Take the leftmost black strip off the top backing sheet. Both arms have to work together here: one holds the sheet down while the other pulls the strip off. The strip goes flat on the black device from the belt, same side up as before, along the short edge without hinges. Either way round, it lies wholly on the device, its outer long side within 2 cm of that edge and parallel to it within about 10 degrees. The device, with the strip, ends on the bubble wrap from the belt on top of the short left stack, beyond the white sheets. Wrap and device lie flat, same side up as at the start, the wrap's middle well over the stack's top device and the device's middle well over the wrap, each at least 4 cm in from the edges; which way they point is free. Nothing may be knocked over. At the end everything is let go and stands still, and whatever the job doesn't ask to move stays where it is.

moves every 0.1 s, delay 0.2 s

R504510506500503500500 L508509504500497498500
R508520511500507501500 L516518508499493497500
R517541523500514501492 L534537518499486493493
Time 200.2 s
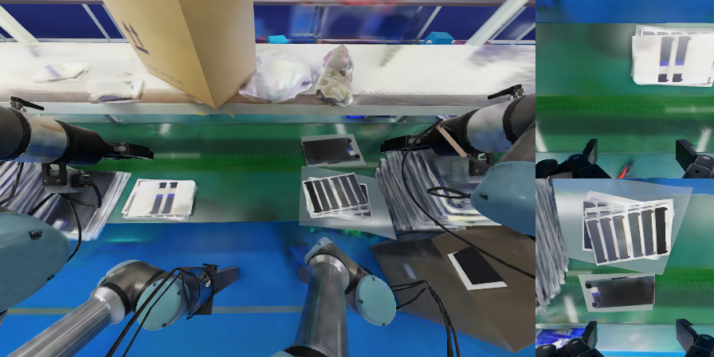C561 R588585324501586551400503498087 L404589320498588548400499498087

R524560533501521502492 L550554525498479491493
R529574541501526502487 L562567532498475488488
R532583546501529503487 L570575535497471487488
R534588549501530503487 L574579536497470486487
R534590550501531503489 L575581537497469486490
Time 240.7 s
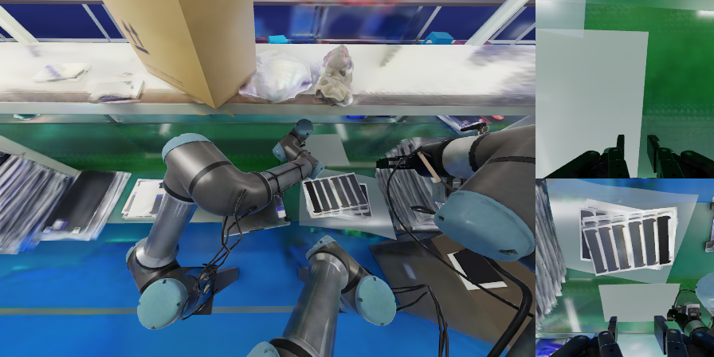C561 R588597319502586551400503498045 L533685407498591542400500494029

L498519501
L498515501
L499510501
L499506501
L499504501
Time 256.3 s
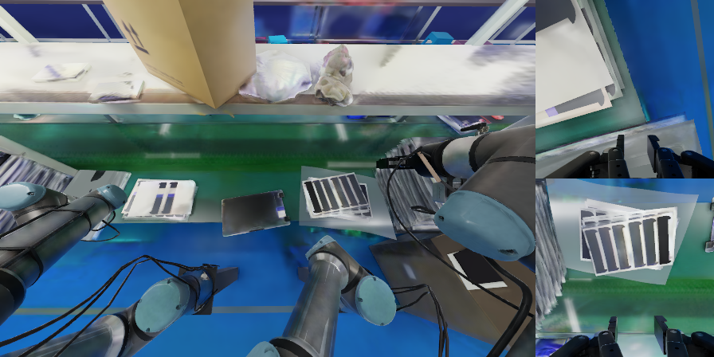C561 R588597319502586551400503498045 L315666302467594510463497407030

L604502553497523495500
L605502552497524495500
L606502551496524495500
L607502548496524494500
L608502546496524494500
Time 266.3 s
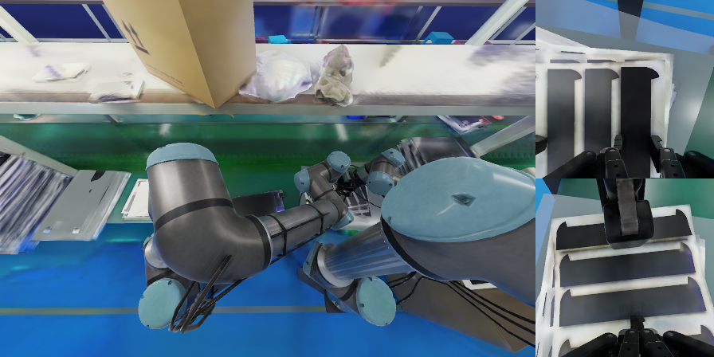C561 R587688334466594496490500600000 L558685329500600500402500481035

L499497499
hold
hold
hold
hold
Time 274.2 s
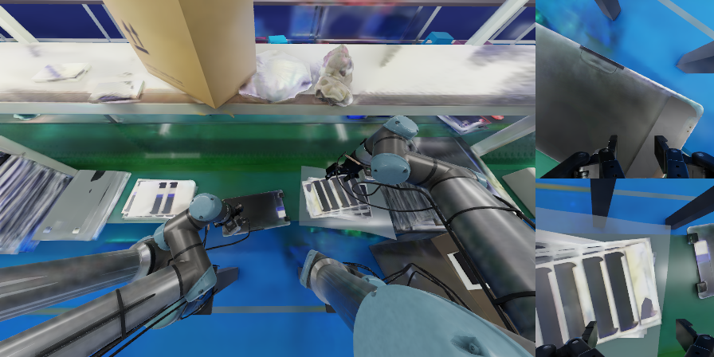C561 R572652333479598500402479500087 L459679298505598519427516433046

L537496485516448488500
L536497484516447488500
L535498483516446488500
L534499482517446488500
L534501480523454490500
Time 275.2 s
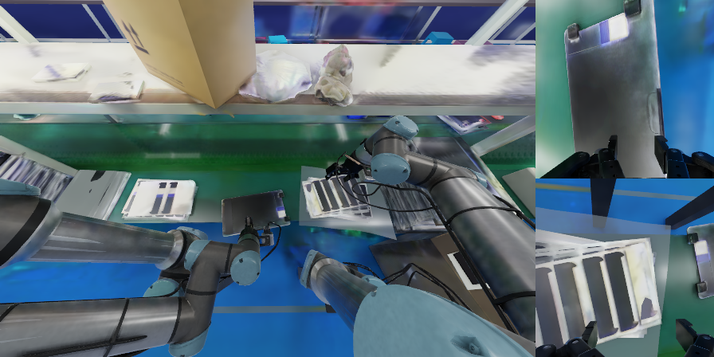C561 R572652332479598500402479500087 L478680288488582556510557419046

L523516474559501507500
L520519479558503508500
L513524490557503509500
L508529500556503509500
L504524504542502507500
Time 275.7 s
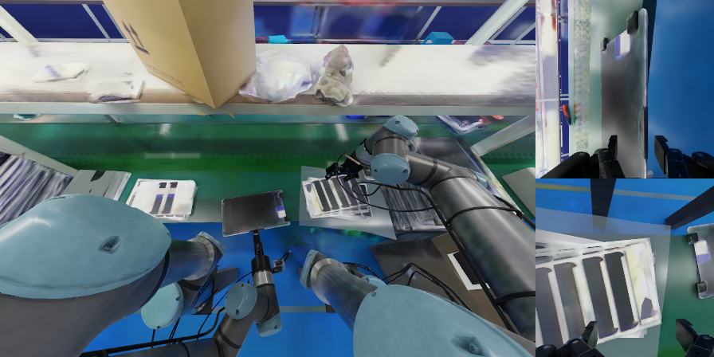C561 R572652332479598500402479500087 L485685280481537591506593464046

L502518505529502505500
L501511503516502503500
L500506501508501501500
L500503500504501501500
hold
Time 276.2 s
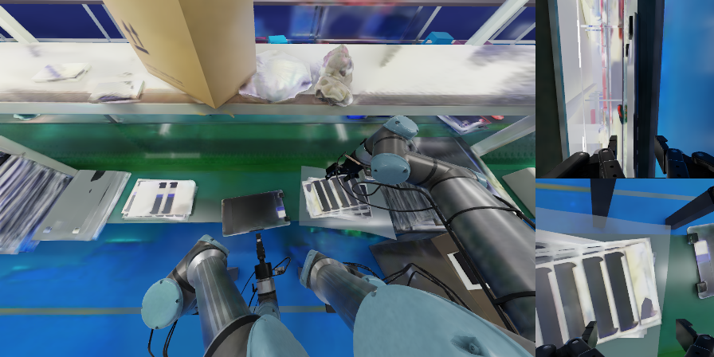C561 R572652332479598500402479500087 L485691281482502598500600498046

hold
hold
hold
hold
hold
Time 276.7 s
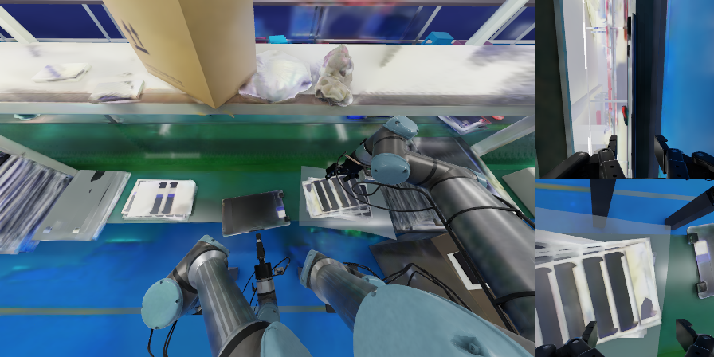C561 R572652332479598500402479500087 L485692281483499598500600501046

L499499507
L498499513
L496499520499500499490
L495500524500500499490
L495500526500500500484
L494500527500499500484
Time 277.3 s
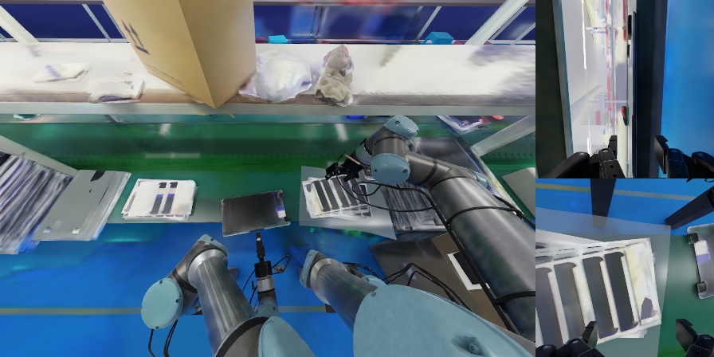C561 R572652332479598500402479500087 L485691284483500598500600500046

L495500521500499500460
L496500515500499500464
L498500509500500500467
L499500505500500500470
L499500502500500500479
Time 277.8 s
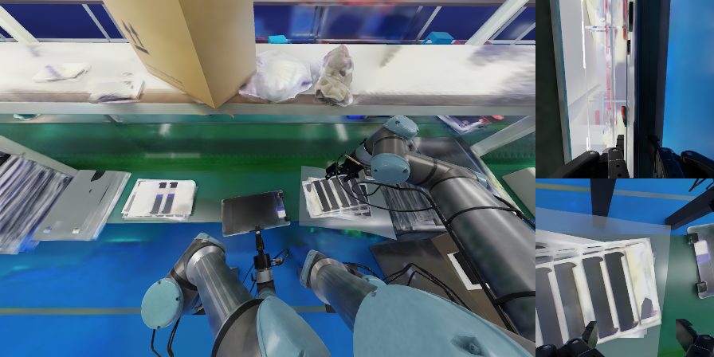C561 R572652332479598500402479500087 L484691290482500598500600500021

L500500500500500500493
L500500499500500500493
L500500498500500500493
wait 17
L500494498
L500488498
L499474500
L497462502
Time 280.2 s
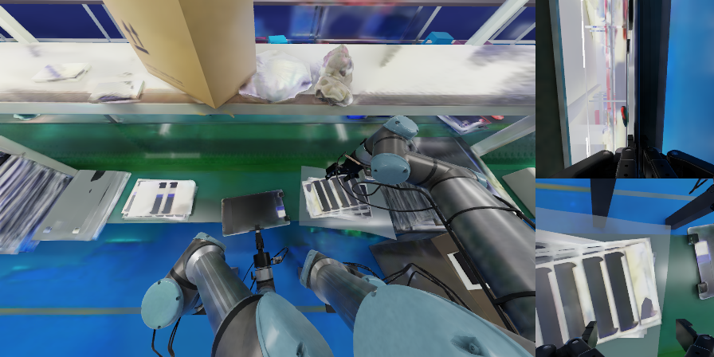C561 R572652333479598500402479500087 L484691291482500598500600500007

L495449505
L493440507
L483438516500497500493
L474438524499494500493
L458449539498487499493
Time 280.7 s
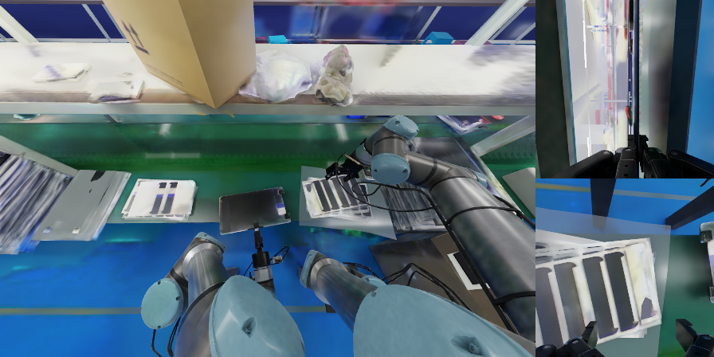C561 R572652333479598500402479500087 L483677292482500598500600500007

L446459552496481498493
L435469561496477498493
L429476567495475498493
L424480567495473498493
L421483567495473498493
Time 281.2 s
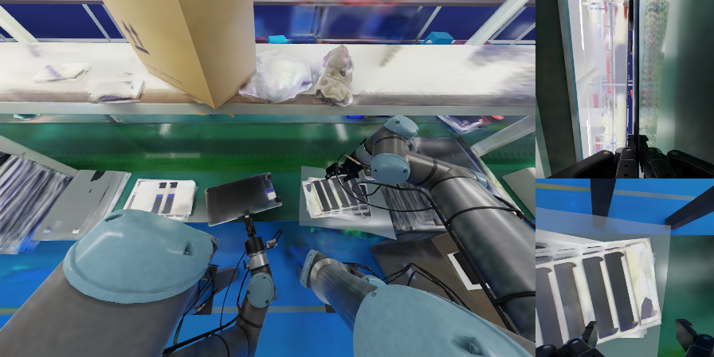C561 R572652333479598500402479500087 L468664307466504594502600497007

L417485563495472497493
L413486560495472497493
L407488555496472496493
L402490551496473496493
L398492545497473496493
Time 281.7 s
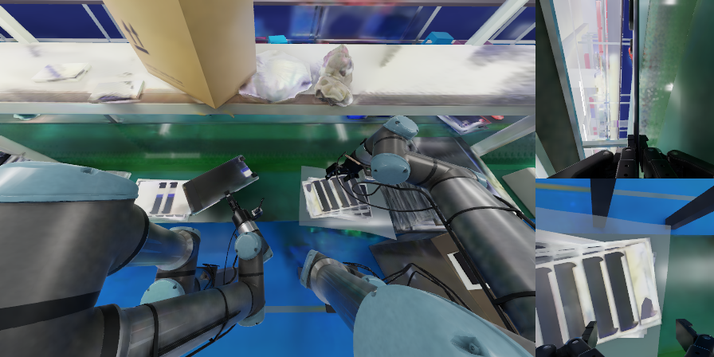C561 R572652333479598500402479500087 L447660324443509582505600493007

L394493540497474496493
L392494535498474496493
L391494531498474496493
L390495526498473496493
L389496522498473496493
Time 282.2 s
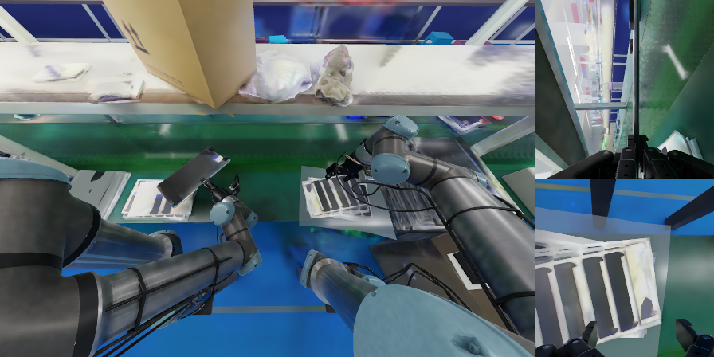C561 R572652333479598500402479500087 L413658339421515560512599491007

L388497516498473496493
L387498511498474496493
L389499504498477497493
L390500498499479498493
L392501491499482499493
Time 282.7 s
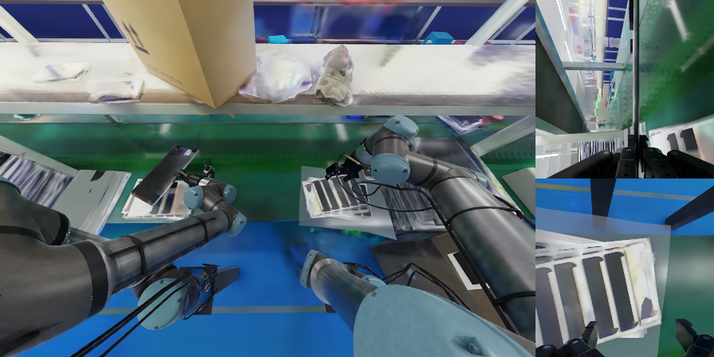C561 R572652333479598500402479500087 L380657345409520535519598493007

L394502486500484499493
L396503479500485500493
L397503473500485500493
L398504468500485500493
L399504465500485500493
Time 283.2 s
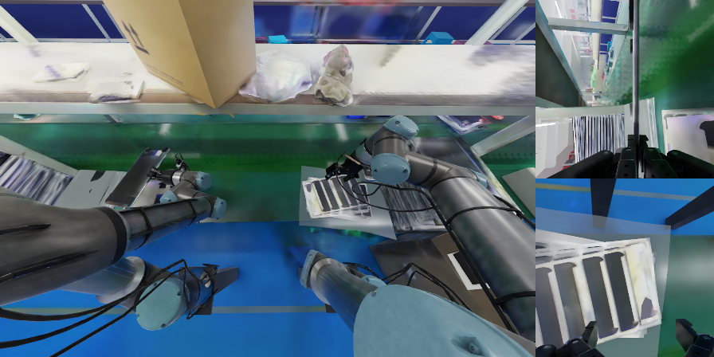C561 R572652333479598500402479500087 L348658343404522518522598496007

L399505464500486500493
L400505464500486500493
L400505464500486500493
L400506463500486500493
L408509467500488500493
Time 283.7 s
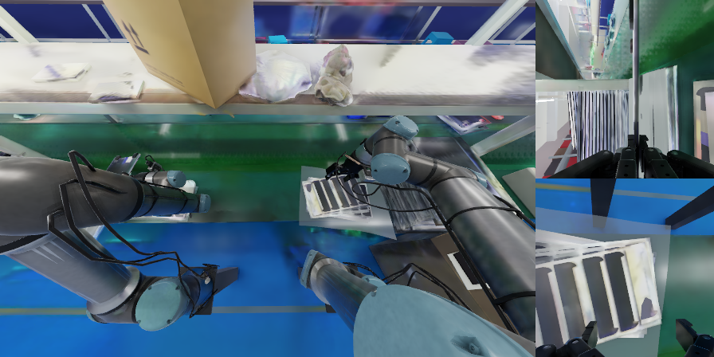C561 R572652333479598500402479500087 L317660333403522503522597499007

L417511471500490500493
L430515478500493500493
L440517483500496500493
L450519488
L456521491
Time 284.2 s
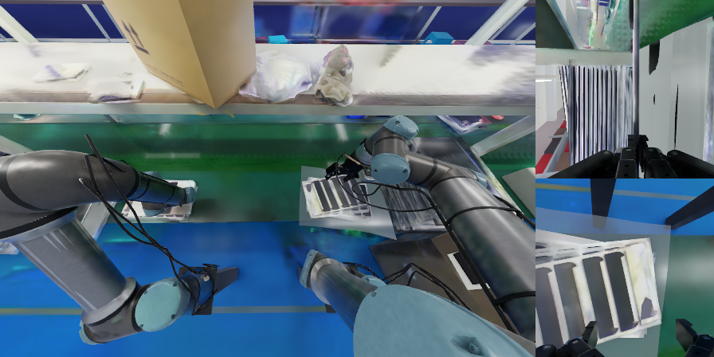C561 R572652333479598500402479500087 L292663325403523493523597502007

L469521494
L479521497
L488516498
L494511500
L497507500
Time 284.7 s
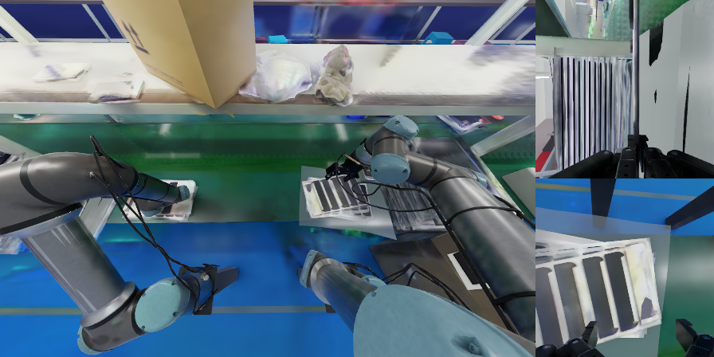C561 R572652333479598500402479500087 L282669323403523492523597502007

L499504501
L499503501
L500500500
hold
L500495500
L500495500
L500495500500500499514
L500496501500500498505
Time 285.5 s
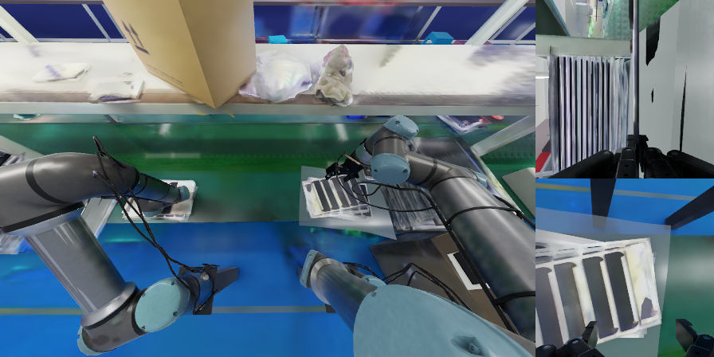C561 R572652333479598500402479500087 L281669322403523492523597502007

L500500502501500496506
L499503502501500493506
L499508502501500491507
L499512501501500490500
L500514501501500489507
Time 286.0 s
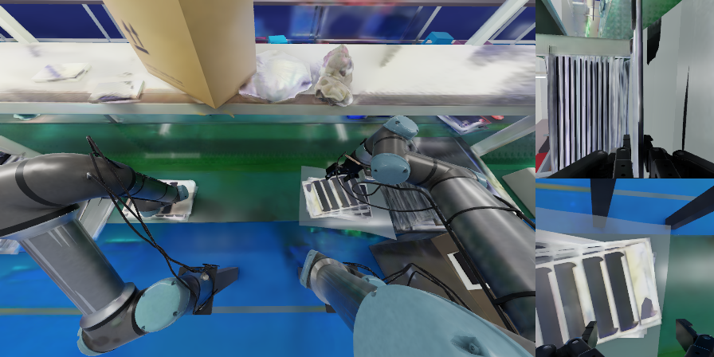C561 R572652333479598500402479500087 L281669322404526492526596502012

L500516501501500489506
L501517500501500488507
L501517500501500488506
L501513500501500491500
L500509500501500494500
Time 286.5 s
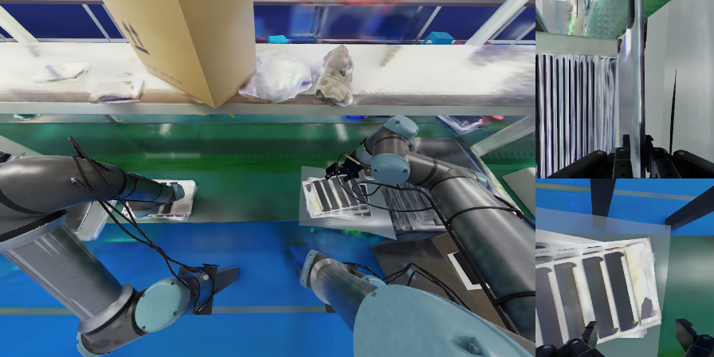C561 R572652333479598500402479500087 L281674323408537492537593503019

L500505501501500497500
L500502501
hold
hold
hold
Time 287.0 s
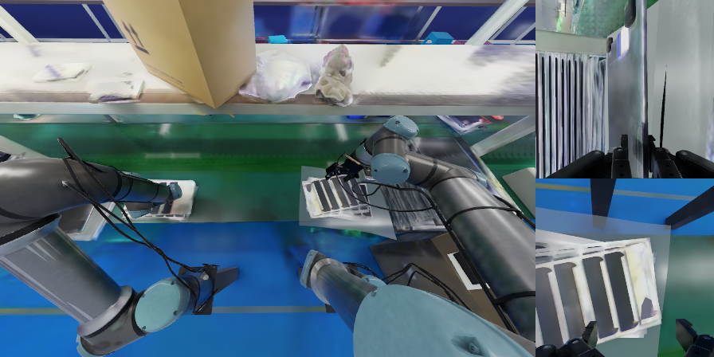C561 R572652333479598500402479500087 L281676322410542493542591503022

L504500501
L507501502
L511502502
L513502502
L514502501
L515501501
L515500501
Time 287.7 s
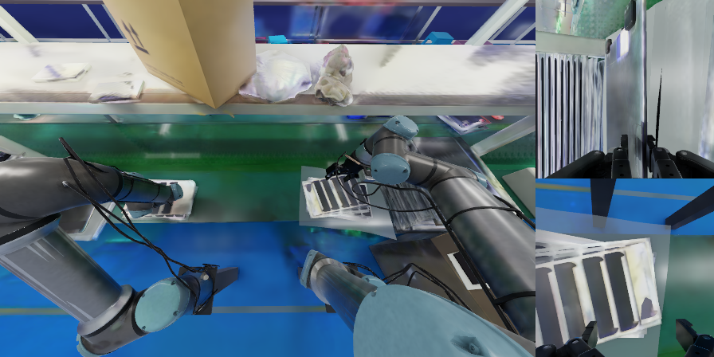C561 R572652333479598500402479500087 L283676323410542493542591504022

L515500501
L518491501
L520483501
L522470489500500493515
L523459477501500486515
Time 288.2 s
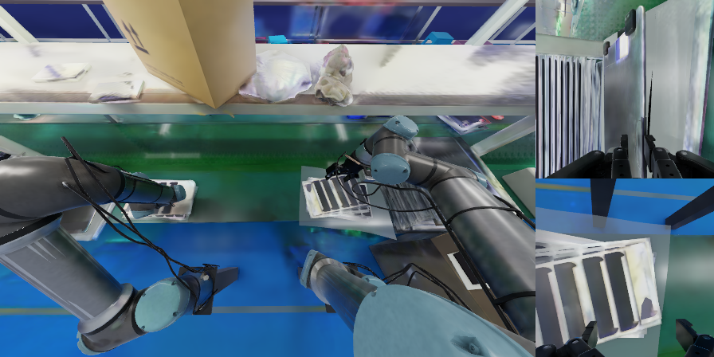C561 R572652333479598500402479500087 L288675323410542493542591504022

L523452461502500477536
L522448447502500470536
L522447437503499466540
L522446431503499463540
L520453438503500467540
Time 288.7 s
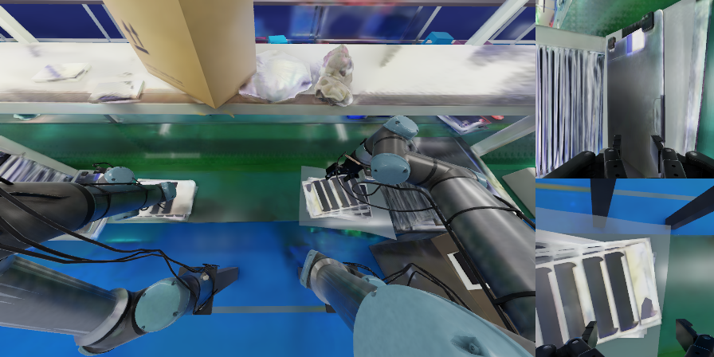C561 R572652333479598500402479500087 L294662314420559493559580505045

L518459447503500472529
L513471463502500481524
L509482477501500488514
L505490487501500494506
L502495494500500497500
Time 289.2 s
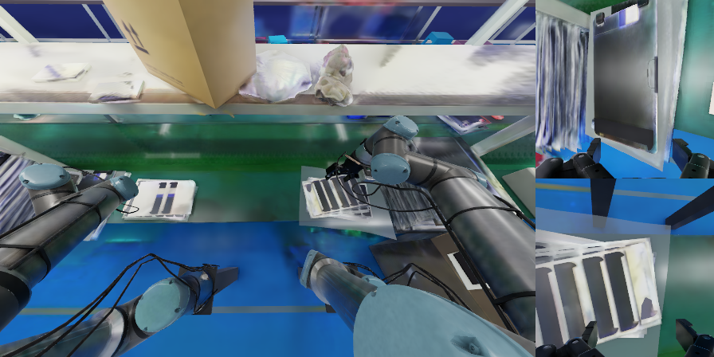C561 R572652333479598500402479500087 L299650298441580495580560507086

L501498497
hold
hold
hold
hold
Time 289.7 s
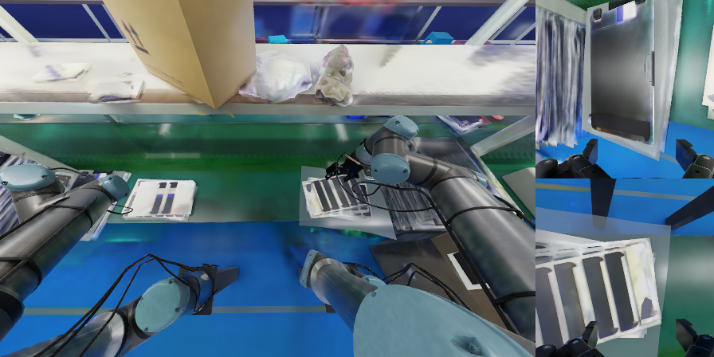C561 R572652333479598500402479500087 L299649297443582495582557507087

hold
hold
hold
hold
hold
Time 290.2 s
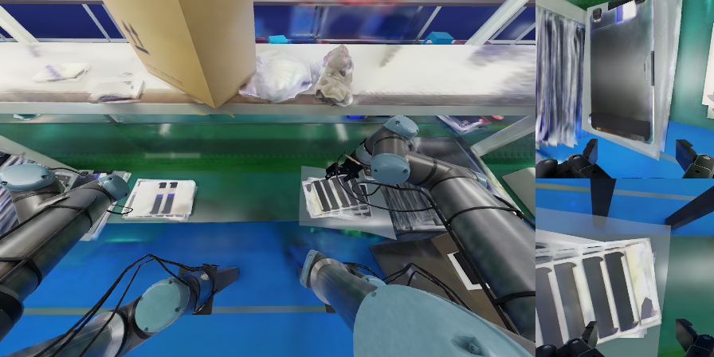C561 R572652333479598500402479500087 L299649297443582495582557507087

hold
hold
hold
hold
hold
